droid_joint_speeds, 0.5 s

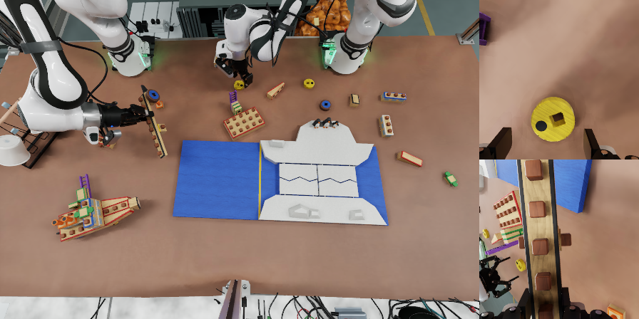R joints -9 5 13 -135 44 107 -37, 382 -329 172, -38 64 -67, 9 -69 -72, 32. L joints -65 22 -12 -131 10 150 -36, 119 17 36, 0 2 -100, -75 -66 -1, 74. Camera 826 30 936, -33 -2 -94, 0 100 -2

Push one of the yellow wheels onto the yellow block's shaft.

[0.00, 0.00, 0.00, 0.00, 0.00, 0.00, 0.00, 1.00, 0.00, 0.01, 0.01, 0.00, 0.00, 0.01, 0.00, 0.16]
